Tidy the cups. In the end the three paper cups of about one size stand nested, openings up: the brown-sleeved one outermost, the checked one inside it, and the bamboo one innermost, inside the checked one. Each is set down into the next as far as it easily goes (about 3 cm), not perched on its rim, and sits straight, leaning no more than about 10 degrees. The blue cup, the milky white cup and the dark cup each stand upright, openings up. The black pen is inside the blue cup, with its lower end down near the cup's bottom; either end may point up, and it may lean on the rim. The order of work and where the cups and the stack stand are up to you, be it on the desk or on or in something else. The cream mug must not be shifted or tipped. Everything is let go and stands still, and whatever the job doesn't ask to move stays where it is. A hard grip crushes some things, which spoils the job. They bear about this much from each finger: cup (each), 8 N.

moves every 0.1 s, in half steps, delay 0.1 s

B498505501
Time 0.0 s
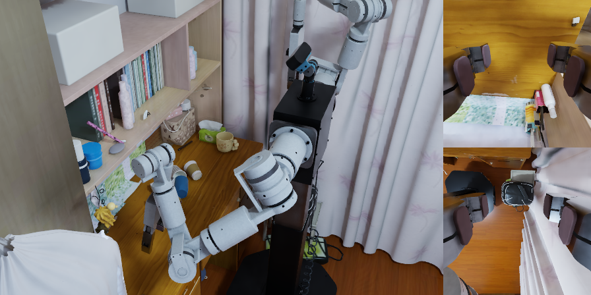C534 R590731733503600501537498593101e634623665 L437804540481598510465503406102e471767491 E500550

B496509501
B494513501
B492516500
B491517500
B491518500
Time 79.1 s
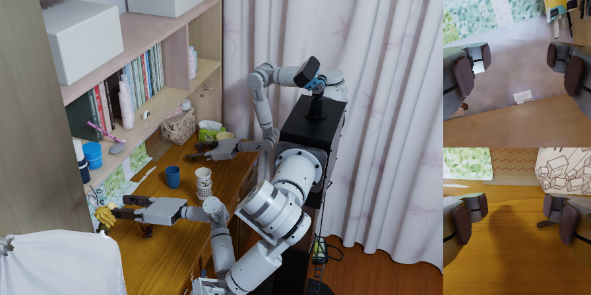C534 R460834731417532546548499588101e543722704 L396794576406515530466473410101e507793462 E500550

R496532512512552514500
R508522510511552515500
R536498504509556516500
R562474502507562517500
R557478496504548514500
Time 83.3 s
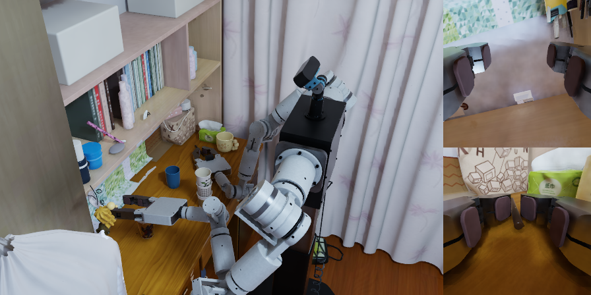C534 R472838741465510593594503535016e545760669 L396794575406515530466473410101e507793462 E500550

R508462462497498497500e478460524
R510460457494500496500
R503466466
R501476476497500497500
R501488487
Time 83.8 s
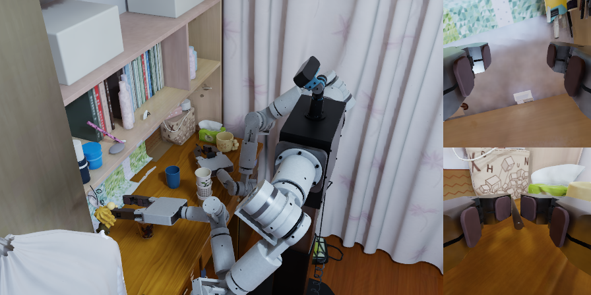C534 R474829731464514592593502536016e540751673 L396794575406515530466473410101e507793462 E500550

R499496498
R500500500
hold
R500492496
R501484491499500498500
R498474475493498494500
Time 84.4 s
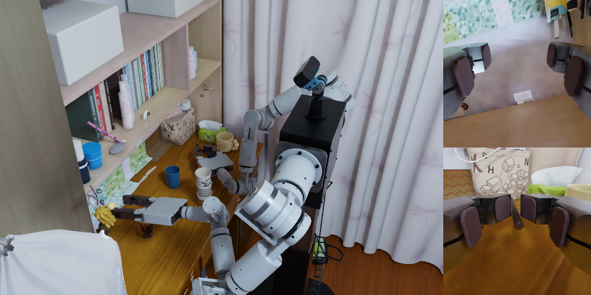C534 R474827729465515592593501536016e538745674 L396794575406515530466473410101e507793462 E500550

R498466460490498491500
R489456448484496483500
R483452438479494476500
R464450435471490471500
R456458436466488466500
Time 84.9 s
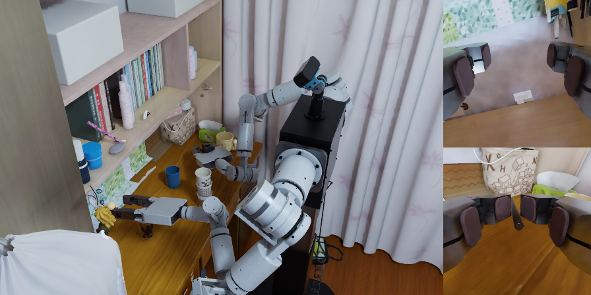C534 R471817714465538586590489541016e533725680 L396794576406515530466473410101e507793462 E500550

R448454437466486466500
R443456435465482467500
R442448424463478468500
R443444420464476470500e518380523
R443436409461472475500e527376517
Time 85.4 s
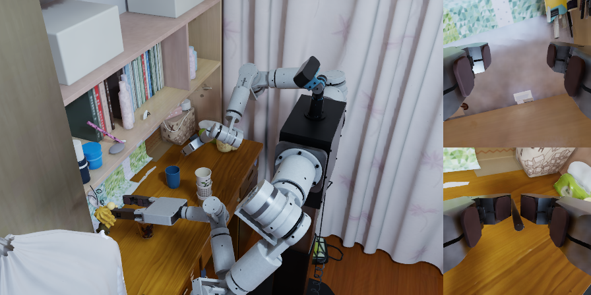C534 R458808694471575560573477564016e534696691 L396794576406515530466473410101e507793462 E500550

R443426400458468478500
R448430407456470484500
R454442411453474487500e533436527
R471472441465482493500e524446512
R480492472480490498500
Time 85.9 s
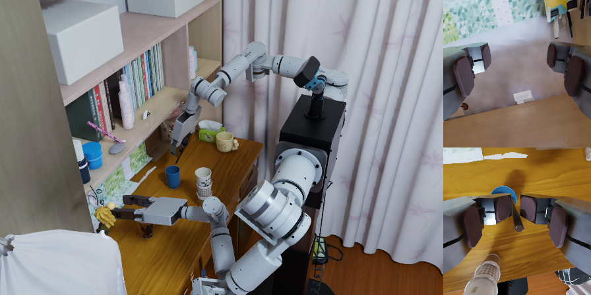C534 R447794670474594521552495585016e540677696 L396794575406515530466473410101e507793462 E500550

R492510492490494498500
R497514497e504480488
R500508500e504474483
hold
hold
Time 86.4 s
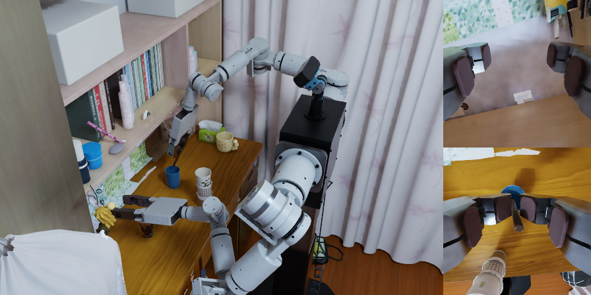C534 R446796668474596514548500587016e541673696 L396794576406515530466473410101e507793462 E500550

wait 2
R496508500
R492516501
R492534501e494492474
R494550500e491492469
R488568512
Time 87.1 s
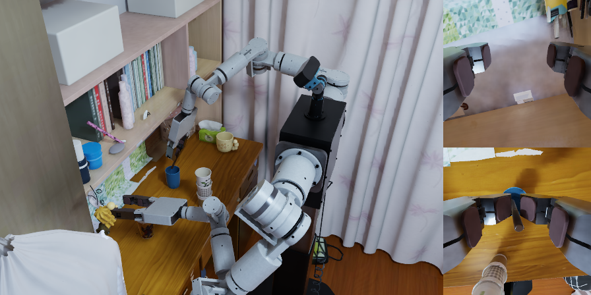C534 R444802668474596513549501587016e540674693 L396794576406515530466473410101e507793462 E500550

R485586506
R491572504e481530475
R494548500e487512475
R495526504
R496512502
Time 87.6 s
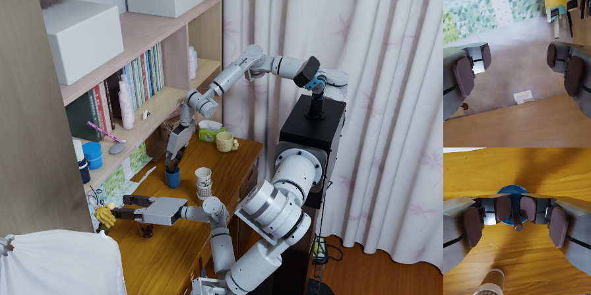C534 R440817669474595514549501587016e536679689 L396794576406515530466473410101e506793462 E500550

R500506500500500500506
R502502499500500500506
R500498500500500500506
R500498500500500500506
R500494500500500500511
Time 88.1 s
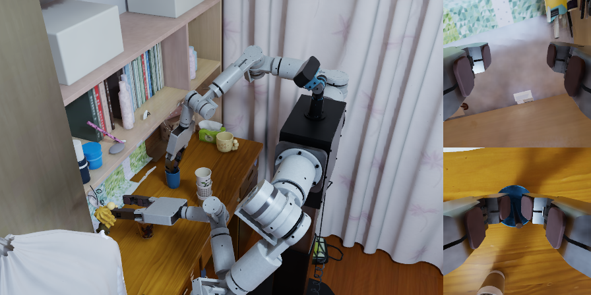C534 R440817670474596514549501587022e536679688 L396794576406515530466473410101e507793462 E500550

R500492500500500500512e502486488
R500484500500500500539e502482488
R499476503500500500537
R500474500500500500540
R500472500500500500530
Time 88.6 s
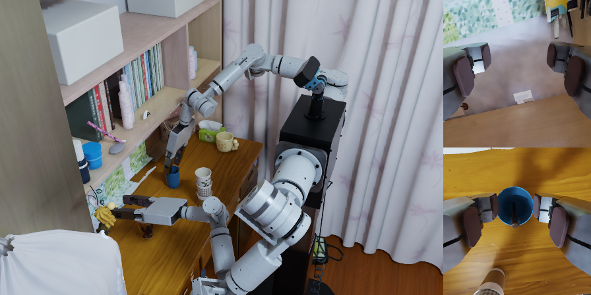C534 R440814670474596514549501587085e537677687 L396794576406515530466473410101e507793462 E500550

R497482499500500500517
R498494501
hold
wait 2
R502488499
R503476497
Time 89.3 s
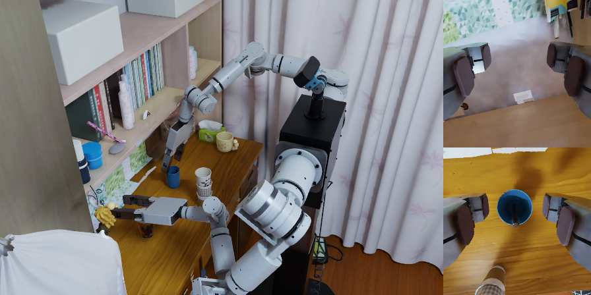C534 R440810670474595514549500587101e538674687 L396794576406515530466473410101e507793462 E500550

R504466498
R504462500502500504500
R501476502501500502500e508476492
R499492503e499492487
hold
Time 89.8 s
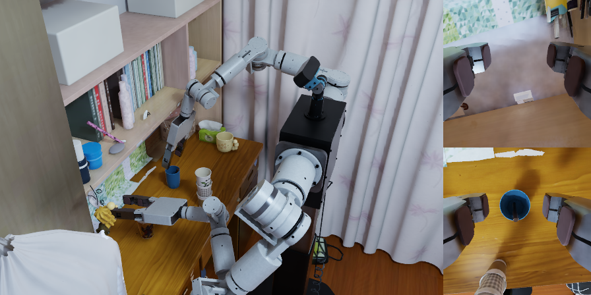C534 R441804670473595514549500587101e540670687 L396794576406515530466473410101e506793462 E500550

hold
hold
hold
hold
hold
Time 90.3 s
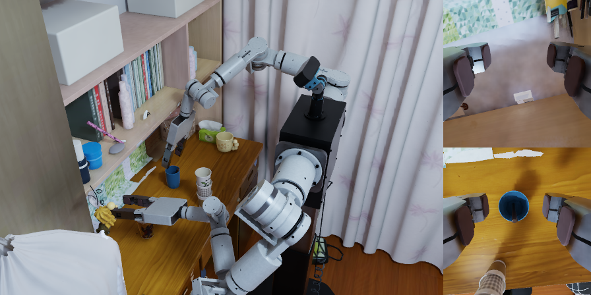C534 R441804670473595514549501587101e540669687 L396794576406515530466473410101e506793462 E500550

hold
hold
hold
hold
hold
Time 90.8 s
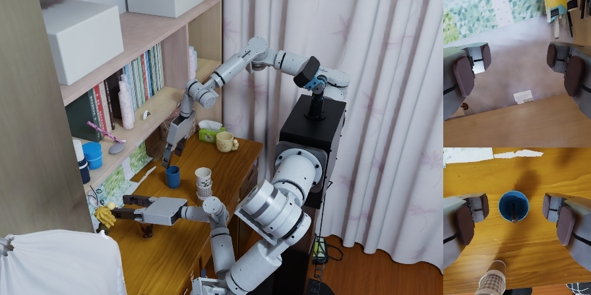C534 R441804670473595514549500587101e540669687 L396794576406515530466473410101e506793462 E500550

hold
hold
hold
hold
hold
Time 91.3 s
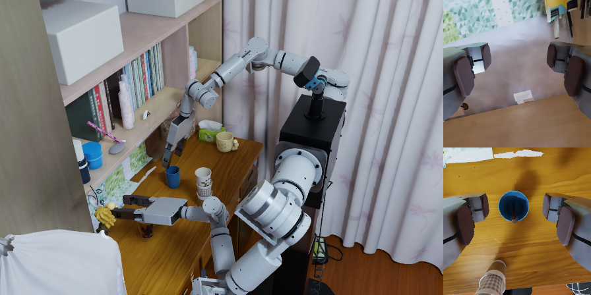C534 R441804670473595514549500587101e540669687 L396794576406515530466473410101e506793462 E500550

done
